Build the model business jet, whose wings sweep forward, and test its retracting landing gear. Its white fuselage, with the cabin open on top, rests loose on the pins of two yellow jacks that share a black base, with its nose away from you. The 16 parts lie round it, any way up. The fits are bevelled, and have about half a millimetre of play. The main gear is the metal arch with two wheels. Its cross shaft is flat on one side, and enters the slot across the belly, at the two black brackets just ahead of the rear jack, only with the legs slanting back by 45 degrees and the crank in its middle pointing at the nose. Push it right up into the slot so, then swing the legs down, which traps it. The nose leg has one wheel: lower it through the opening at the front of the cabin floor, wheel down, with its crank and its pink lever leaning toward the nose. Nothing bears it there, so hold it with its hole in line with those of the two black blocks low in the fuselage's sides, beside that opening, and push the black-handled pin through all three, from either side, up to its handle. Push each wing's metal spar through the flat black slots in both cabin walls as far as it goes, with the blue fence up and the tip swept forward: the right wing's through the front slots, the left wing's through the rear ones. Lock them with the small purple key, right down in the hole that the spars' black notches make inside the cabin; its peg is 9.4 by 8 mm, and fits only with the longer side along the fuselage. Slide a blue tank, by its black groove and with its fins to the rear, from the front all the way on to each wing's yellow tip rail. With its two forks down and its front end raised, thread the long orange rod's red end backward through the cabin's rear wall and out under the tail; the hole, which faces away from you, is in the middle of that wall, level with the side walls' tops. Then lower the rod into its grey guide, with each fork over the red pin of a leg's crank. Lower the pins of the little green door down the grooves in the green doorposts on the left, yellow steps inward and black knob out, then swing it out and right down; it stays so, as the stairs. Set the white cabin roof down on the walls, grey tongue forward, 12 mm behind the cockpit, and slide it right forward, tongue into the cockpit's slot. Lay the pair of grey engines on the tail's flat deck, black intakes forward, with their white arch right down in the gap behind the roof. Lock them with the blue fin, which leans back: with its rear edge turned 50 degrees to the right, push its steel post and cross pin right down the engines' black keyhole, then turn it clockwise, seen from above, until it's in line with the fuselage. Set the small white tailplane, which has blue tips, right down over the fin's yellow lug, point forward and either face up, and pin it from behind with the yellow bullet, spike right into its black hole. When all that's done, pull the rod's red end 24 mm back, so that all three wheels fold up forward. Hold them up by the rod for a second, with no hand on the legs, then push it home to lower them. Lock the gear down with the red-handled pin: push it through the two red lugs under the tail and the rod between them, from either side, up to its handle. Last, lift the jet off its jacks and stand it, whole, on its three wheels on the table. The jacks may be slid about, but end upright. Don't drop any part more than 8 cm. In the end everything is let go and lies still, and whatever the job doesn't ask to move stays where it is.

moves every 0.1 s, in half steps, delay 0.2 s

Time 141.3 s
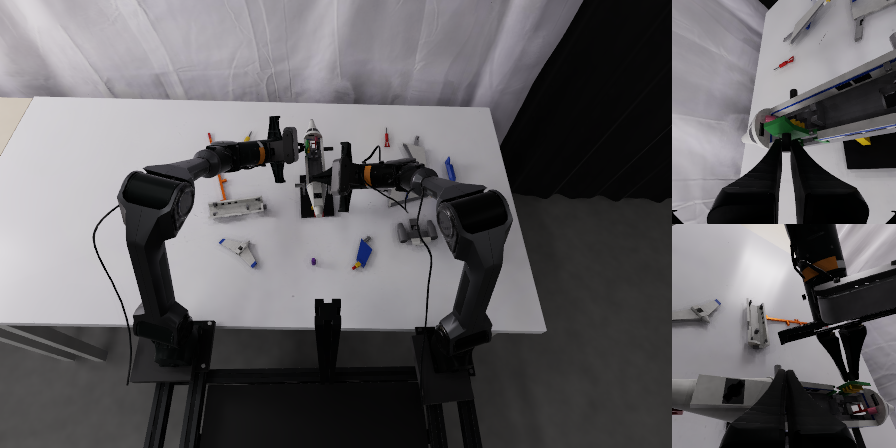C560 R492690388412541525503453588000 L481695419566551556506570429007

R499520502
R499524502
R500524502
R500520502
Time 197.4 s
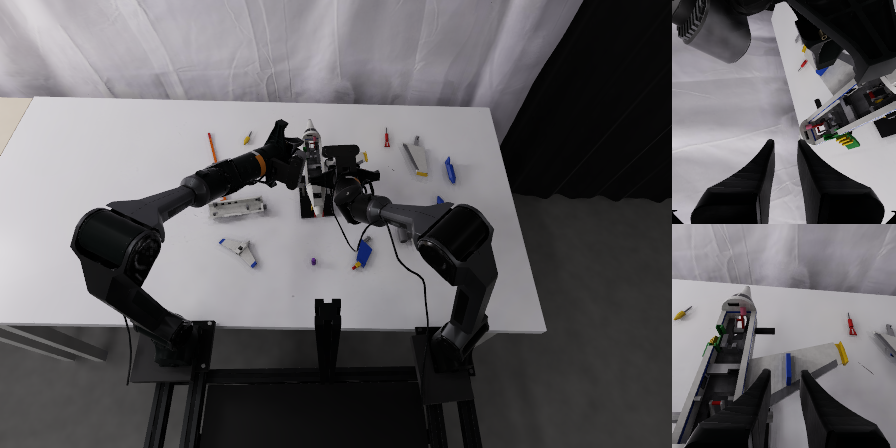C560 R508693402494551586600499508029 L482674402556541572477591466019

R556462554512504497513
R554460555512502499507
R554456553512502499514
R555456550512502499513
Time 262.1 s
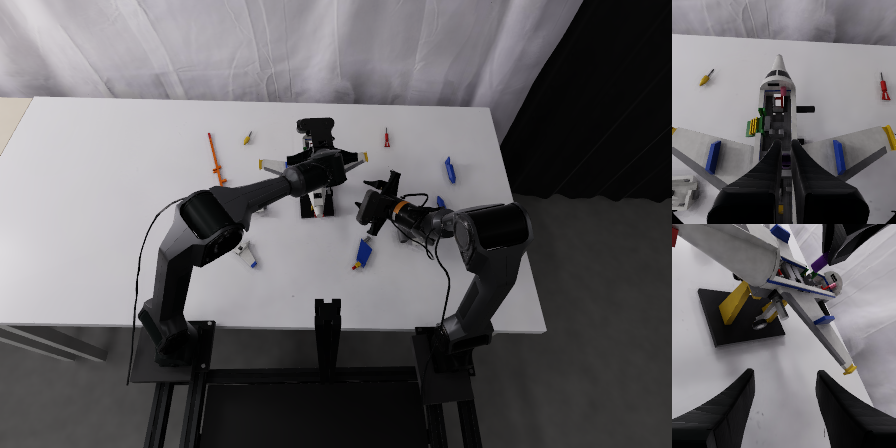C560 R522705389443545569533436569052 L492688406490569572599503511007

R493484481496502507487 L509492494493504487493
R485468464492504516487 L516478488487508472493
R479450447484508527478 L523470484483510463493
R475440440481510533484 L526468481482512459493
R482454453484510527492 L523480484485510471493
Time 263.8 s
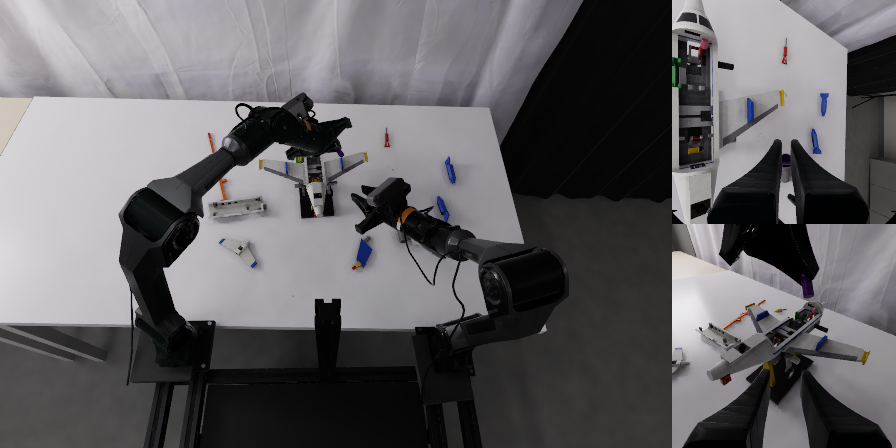C560 R517684375433529569573508567026 L504669398562568539572431506007

R505460505478514544500 L531458476481516455494
R508460506478516544500 L531456474481516455494
R508460508478516544500 L529454475481516455494
R508460508480516546500 L529458475479516454494
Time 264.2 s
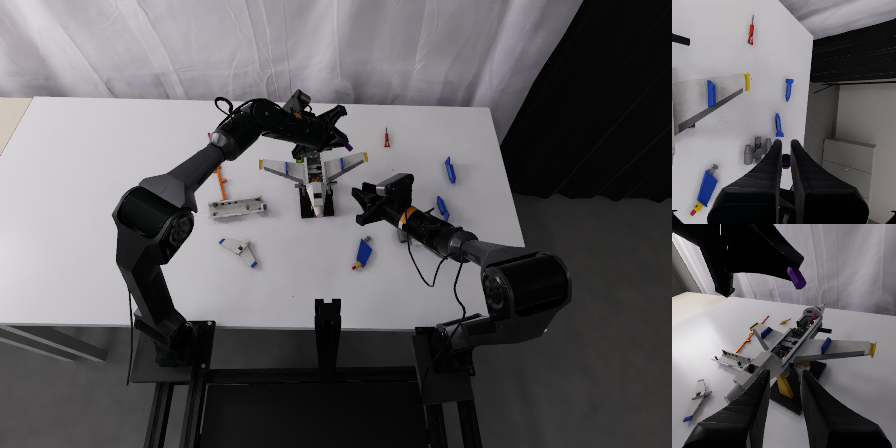C560 R517680376433523571574534559026 L508662396579554529554416510007

R508458508480516546500 L529460476479516454494
R508458506480516546500 L529462476479516454494
R508458506478516544500 L523480484484512469494
R507460504478516544500 L516494490492508483494
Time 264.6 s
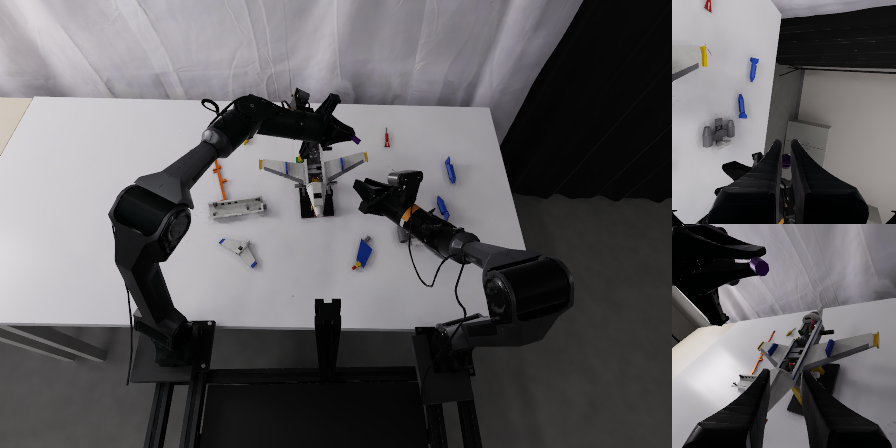C560 R518676377435518574569554548026 L511655393590538520535408515007

R505460505478516544500 L509502496496506493494
R506464507478516544500 L507506496497504497494
R508466506477516542500 L507508496495504497494
R508466506477516542500 L506508499495504497494
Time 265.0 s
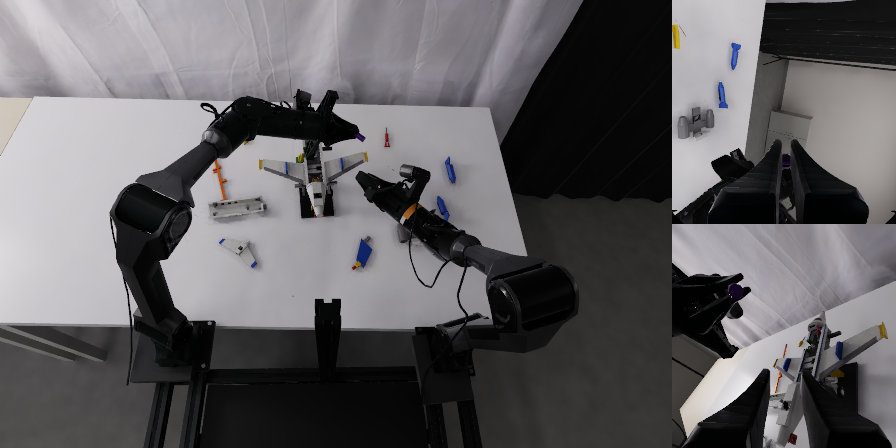C560 R519671378438511578554578532026 L513653392593532518530406517007

R508464506477516542500 L505506497
R508462508477516542500 L503502497
R508460508477516542500
R508460508477516542500
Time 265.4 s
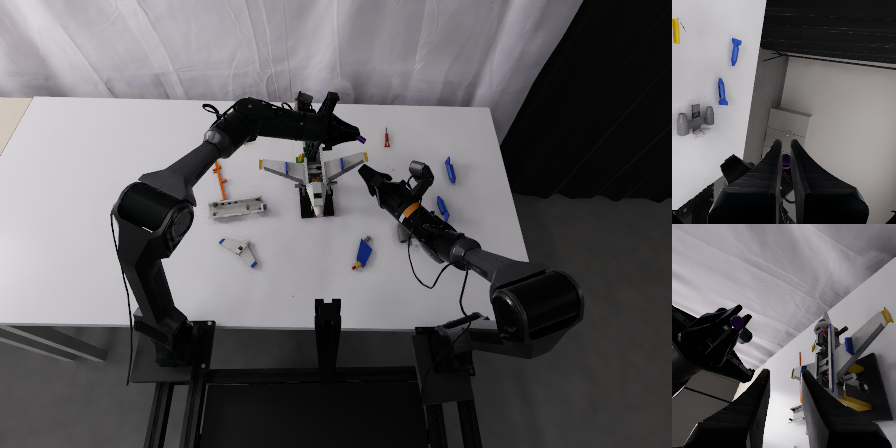C560 R520667378443508582537591516026 L513654392593532516529406518007

R508462506477516542500
R508462506478516544500
R508462506478516544500
R508462506478516544500
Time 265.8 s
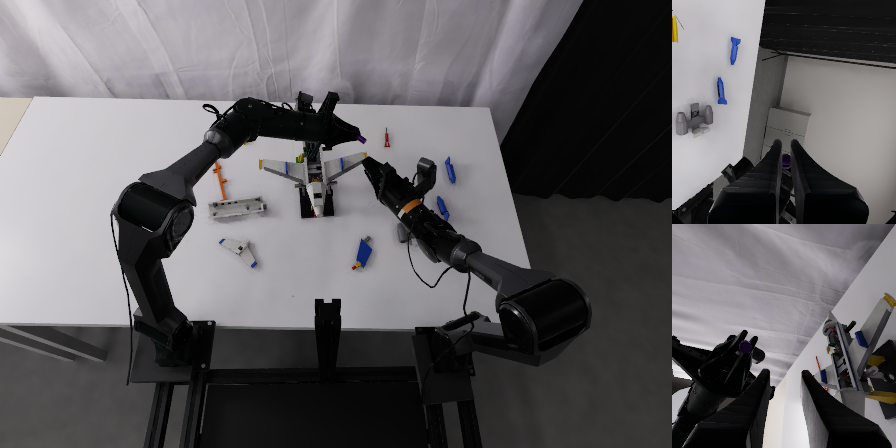C560 R521662379449507585516599501026 L513654392594532516529406518007

R506462507479514540500
R505466505482512537500
R505470503485510530500
R502472501485508530500
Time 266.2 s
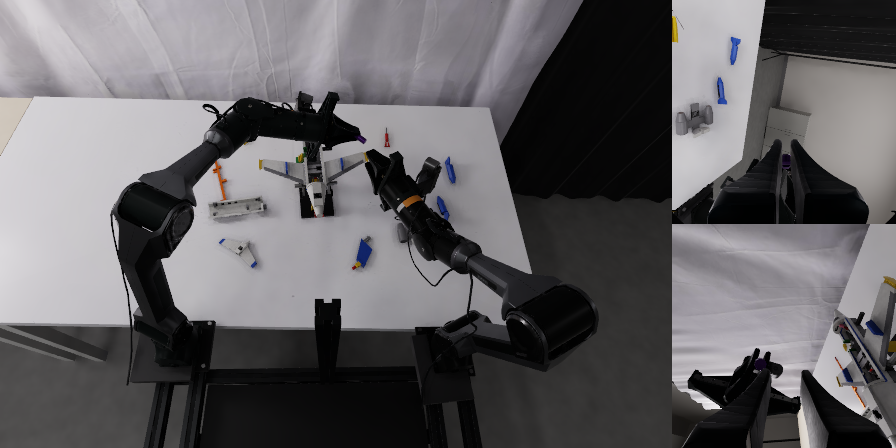C560 R522659381454507588496600491026 L513654392594532516529406518007

R502470501485508530500
R502470501485508530500
R502476500491506521500
R500482498495502512500
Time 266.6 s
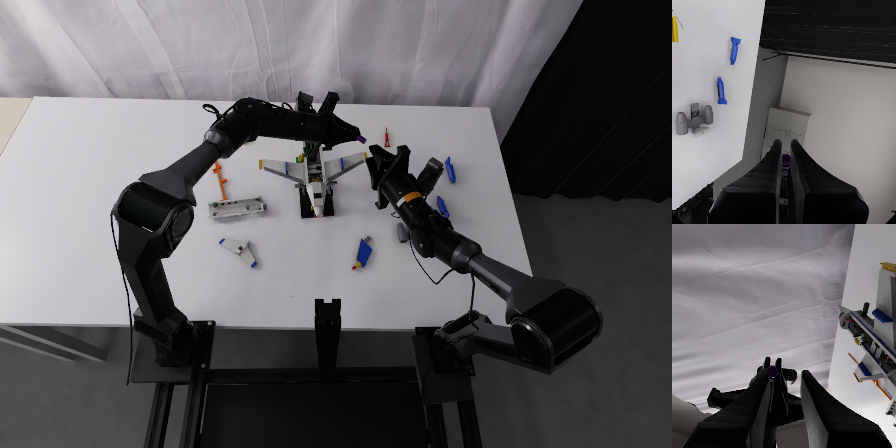C560 R522656381458507590479596482026 L513654392594532516529406518007

R497486497
R497486497
R497486497
R497484497
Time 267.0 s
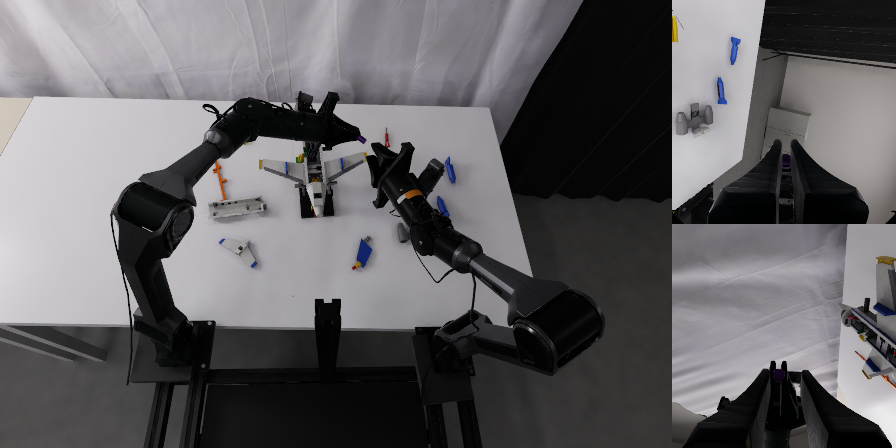C560 R523655381459508591475595480026 L513654392594532516529406518007

R497488497
R497494497
hold
hold
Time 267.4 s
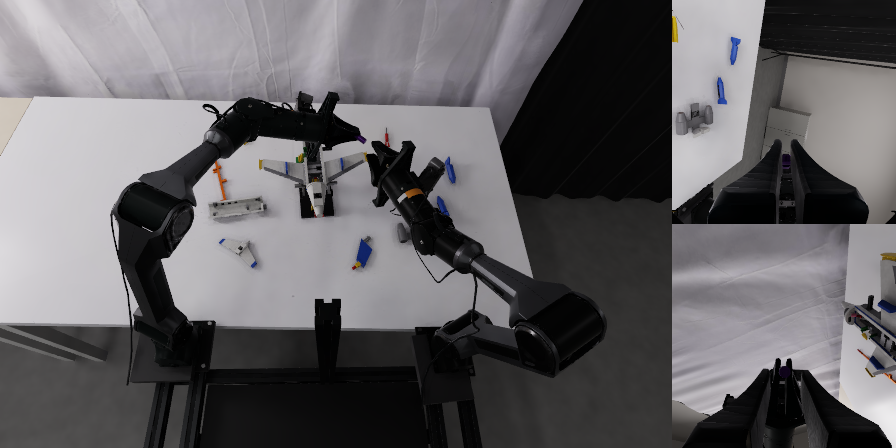C560 R522654381458507591475595481026 L513654392594532516529406518007

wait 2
R497500511
R493500520
R490502525500502500500
R488508526
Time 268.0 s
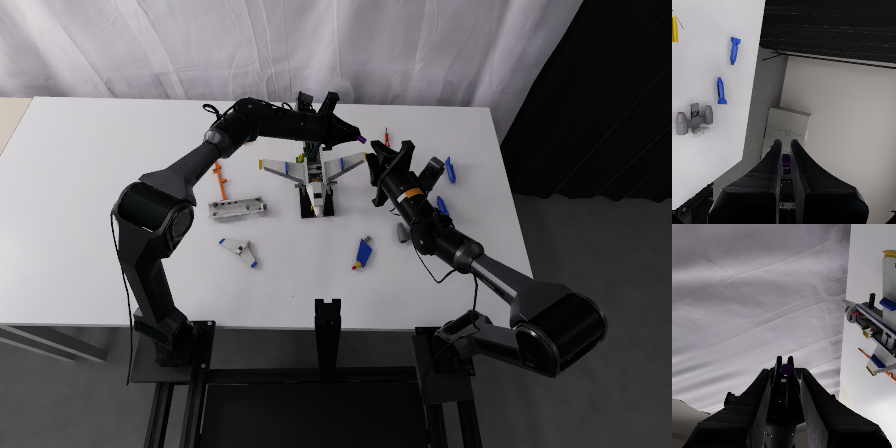C560 R522652382458506591474595481026 L513654392594532516529406518007

R490508525
R494506518
R496504517
R496504519
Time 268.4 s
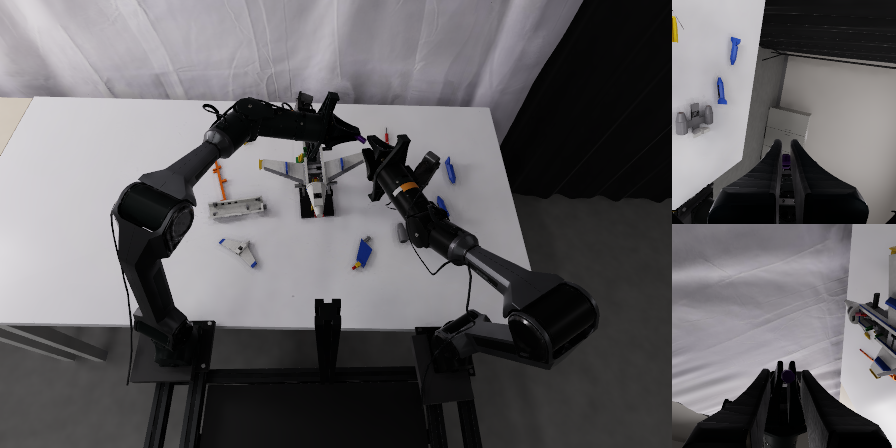C560 R520653385458508591475595480026 L513654392594532516529406518007

R493504522500502500500
R494504520
R497504515
R500506510
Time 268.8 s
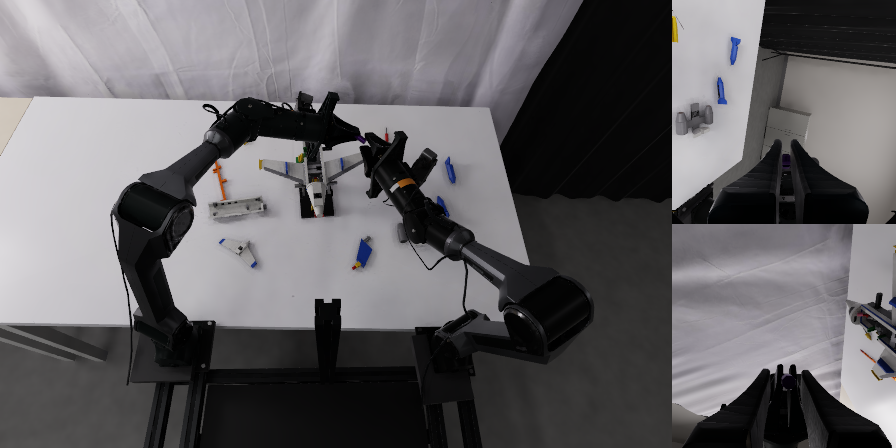C560 R519653387458508591475595480026 L513654392594532516529406518007

R502506508
R502506508
R502506508
R501504506
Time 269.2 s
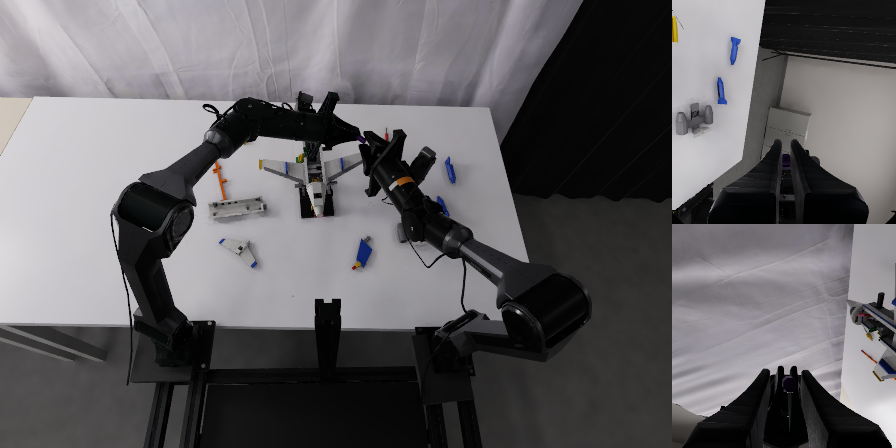C560 R519653387458508591475595480026 L513654392594532516529406518007

R501502504
hold
hold
hold
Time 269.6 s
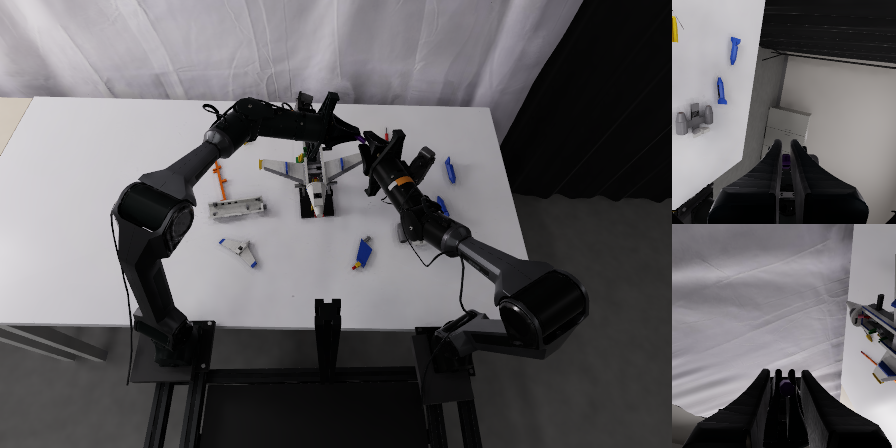C560 R519654388459508591475595481026 L513654392594532516529406518007

R499500494500502500500
R498502490
R498502492
R498502492
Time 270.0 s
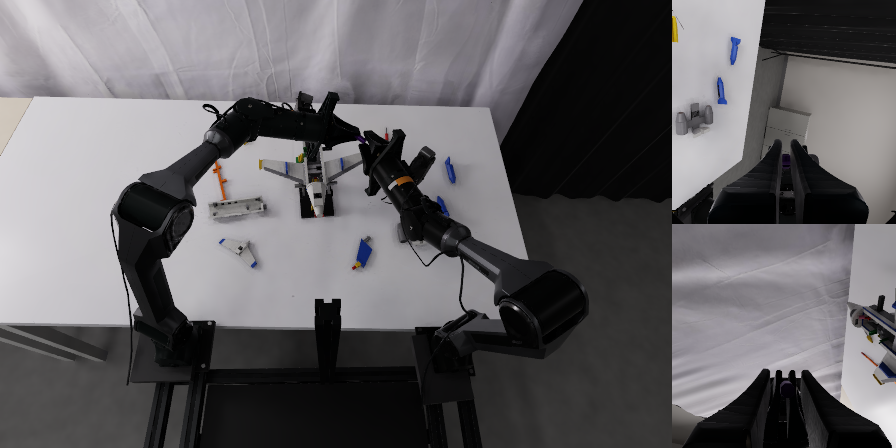C560 R519654388460507591474595481026 L513654392594532516529406518007

R498502492
R498502492
R498502492
R498502492
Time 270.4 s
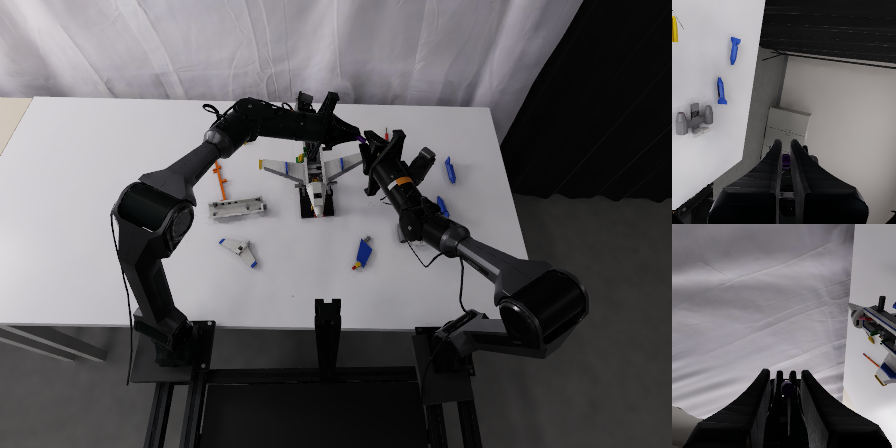C560 R519654388460507592474595481026 L513654392594532516529406518007

R499502494
R499498494
R499496496
hold
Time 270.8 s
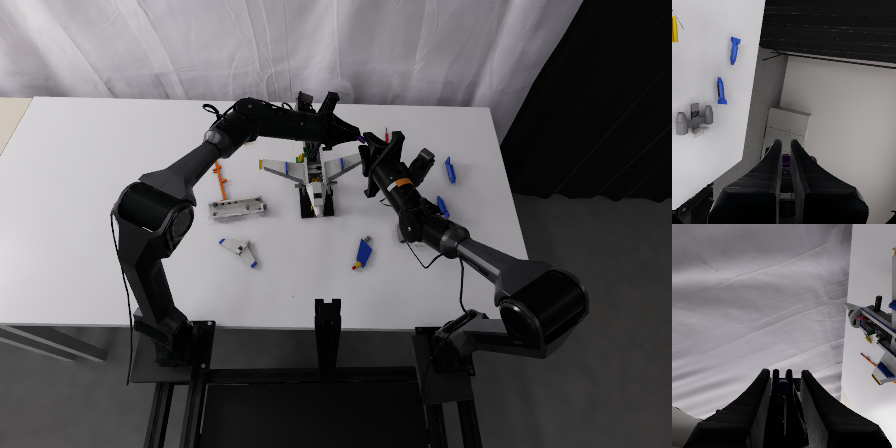C560 R518654387460508591475595481026 L513654392594532516529406518007

hold
hold
R500500500500502500474
R500500500500502500474
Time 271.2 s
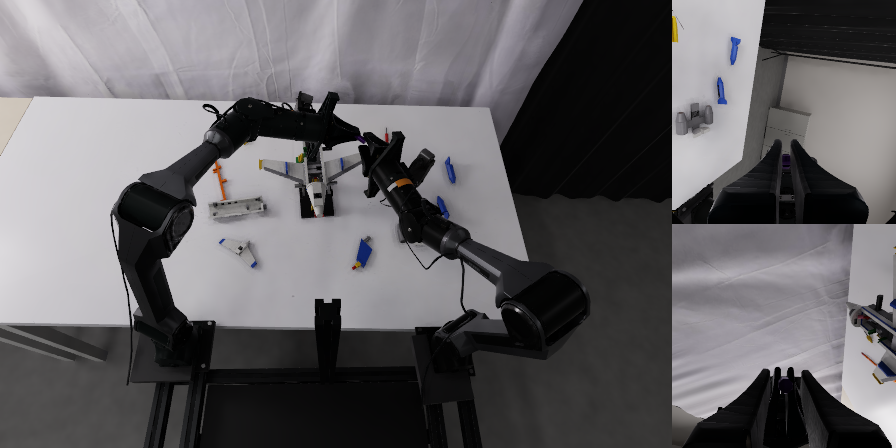C560 R518654387460508591475595481019 L513654392594532516529406518007

R500500500500500500487
R502500501500500500490
R500500502498500500490
R500500500498500500490
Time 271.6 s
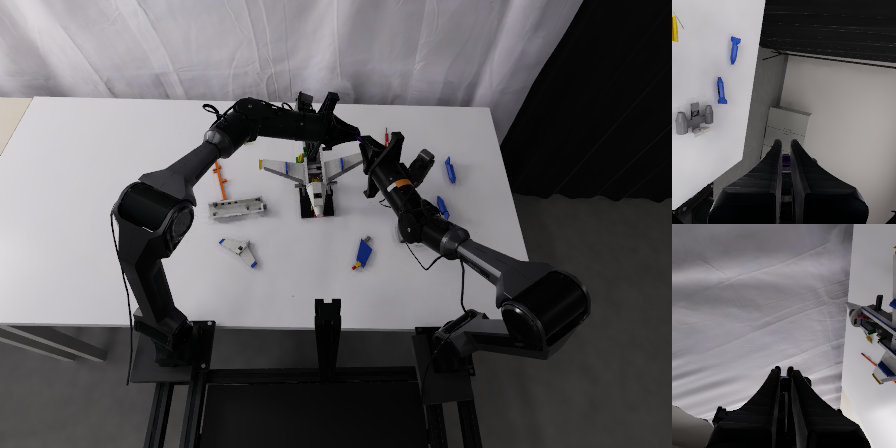C560 R518654387460508591475595481010 L513654392594532515529406518007

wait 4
L500500502500500500514
L500500502502500500510
L500500502502500500506
hold
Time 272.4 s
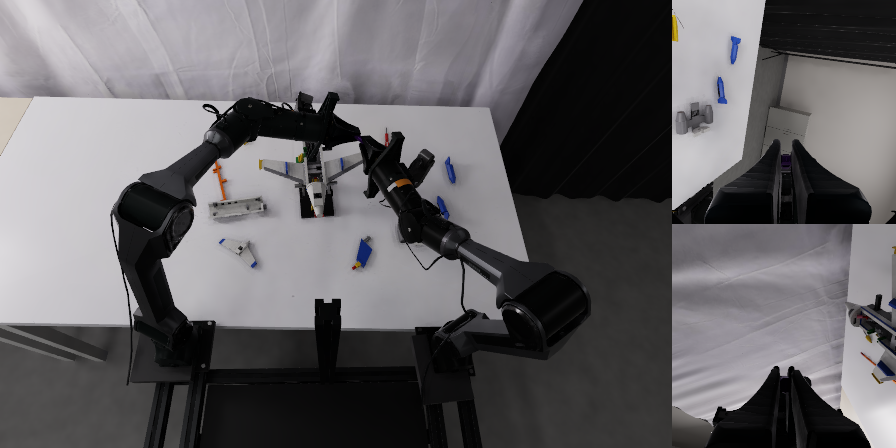C560 R518654387460509591475595480010 L513654392594532515529406519016

hold
hold
L487496497
L476492495
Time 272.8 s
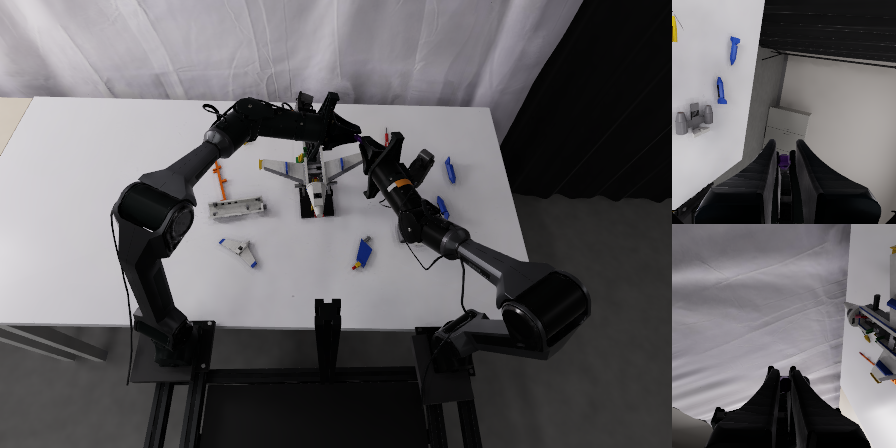C560 R518654387460509591475595480010 L513654392594532515529406518016

L470492493
L477490489
L480488484
L484488483
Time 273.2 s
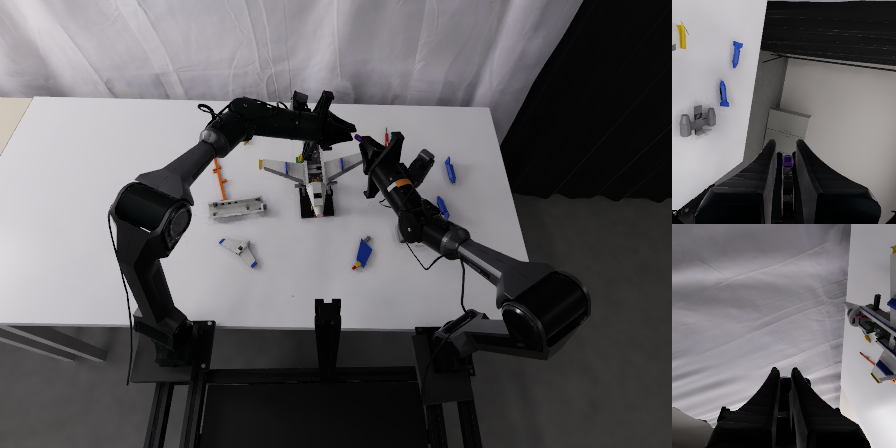C560 R518654387460509591475595480010 L510654393593532517529406518016

L482488484
L480488484
L479490482
L482490484
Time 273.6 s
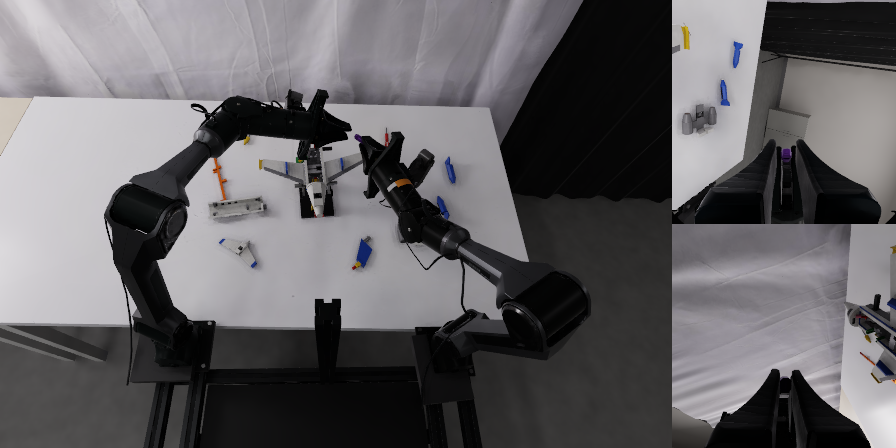C560 R518654387460509591475595480010 L507653392593531517528406518016

L488492484
L492494485
L497496486
L497496486
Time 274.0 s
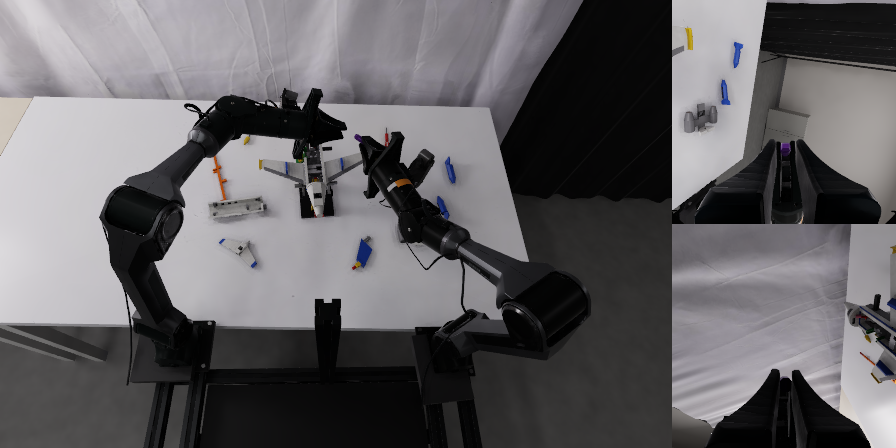C560 R518654387460509591475595480010 L506652392594531517528406518016

L497496486
L497496486
L498496490
L499498494
hold
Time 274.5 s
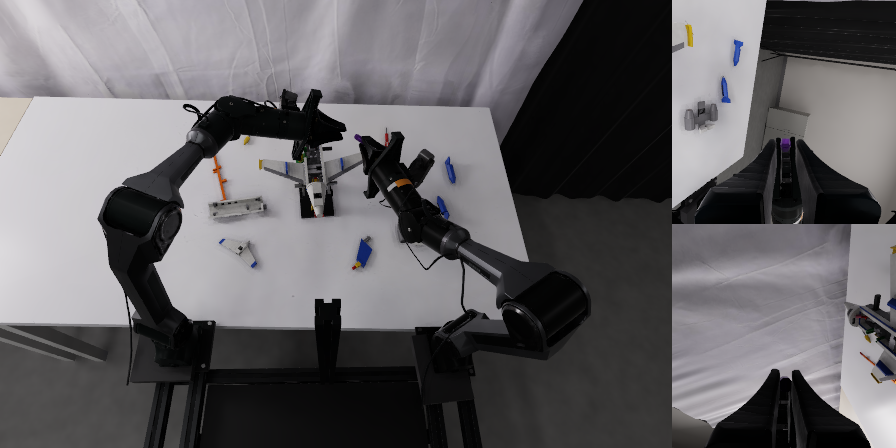C560 R518654387460509591475595480010 L505652391594531516528406518016

hold
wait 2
R495508512500498484490 L487520499499502506500
R487516522501496469490 L477538499500504510500
R484524527498494459490 L467562498500506516500
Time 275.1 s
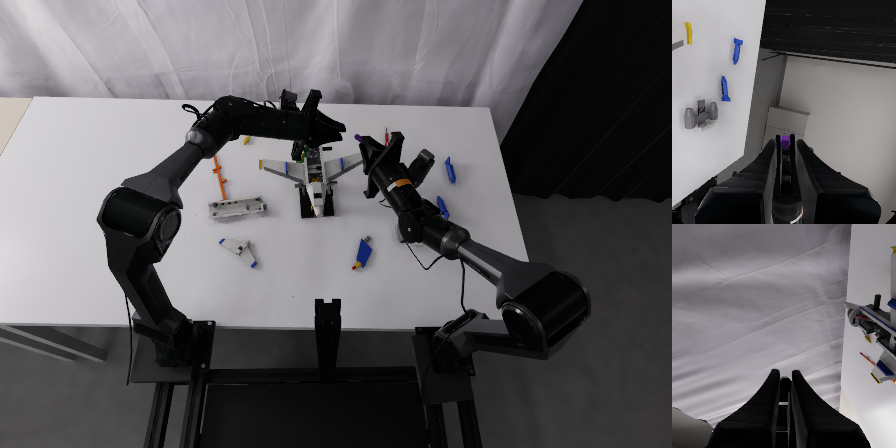C560 R518653388460508591478596482010 L504653390593532515530406518016

R484538527496494456490 L461574499500508518500
R487540522493494461490 L461574499500508518500
R487540522493494463490 L461578499501508520500
R489538521494494465490 L459586500499508521500
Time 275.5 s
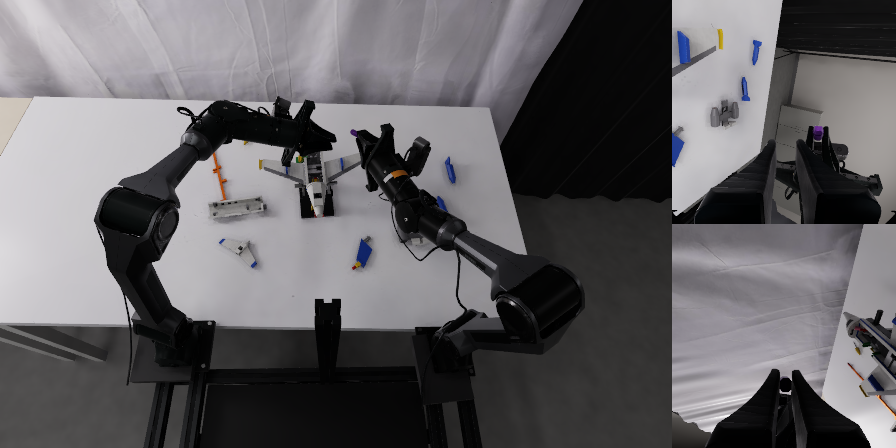C560 R516654391460515590499599483010 L498662390590541512539409515016

R488538519494492465490 L459590502497508521500
R488540519494490465490 L459594502497508521500
R486540520492490465490 L459594500497510521500
R486540518494490465490 L458592498499510521500
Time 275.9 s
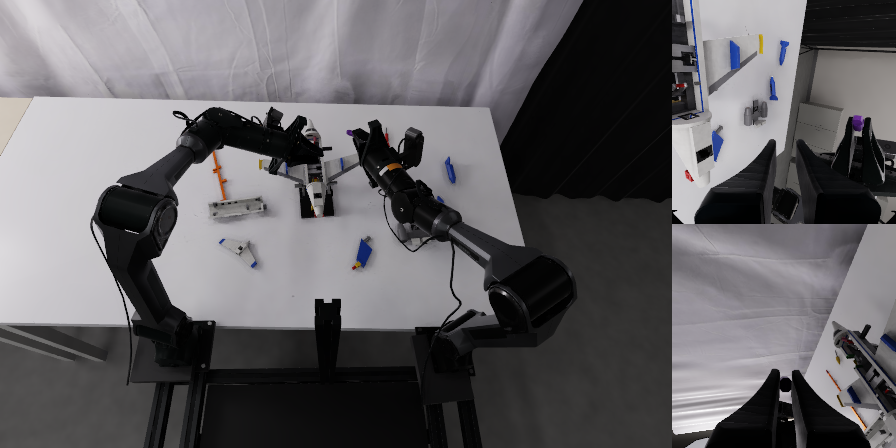C560 R514657395459522589516597483010 L490674389586551508550414513016

R485540516495488462490 L456590498499510521500
R487540515493488463490 L456592498499508521500
R487540515494488465490 L459586500496508519500
R485542516495484460490 L463580501498506519500
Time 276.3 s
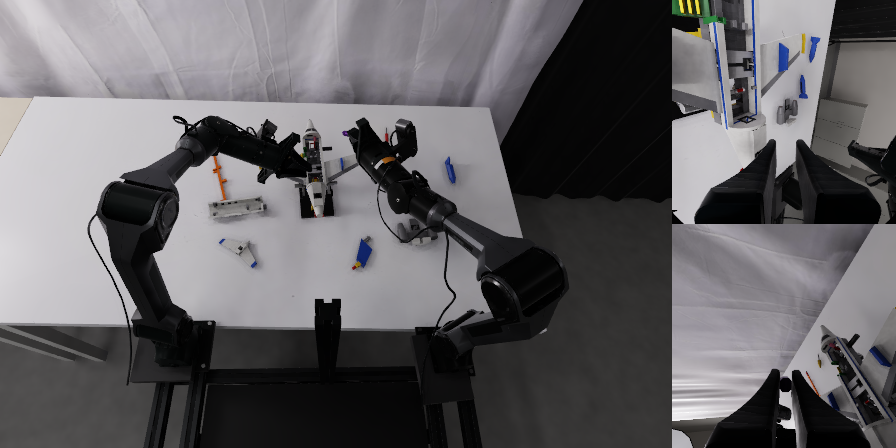C560 R512660397459528587533593485010 L484685389581559505559419509016

R484544518494482458490 L466574504498506519500
R484546518493478454490 L476554504499502513500
R483546516495474452490 L487536505499500506500
R483548514496472450490 L494522508
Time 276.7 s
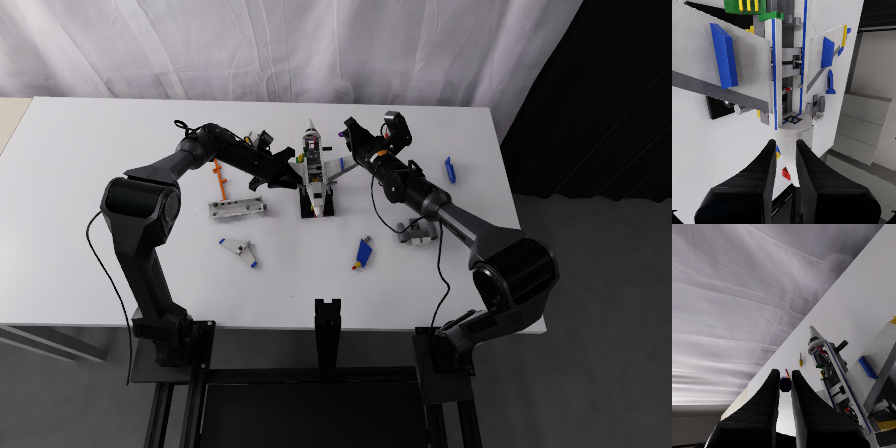C560 R509663400458536583551585489010 L479695388575566500566425507016

R485550514497470451490 L498516509
R484550512497470453490 L498514509
R484548510496468458490 L498514509
R483546508496468460490 L499512506
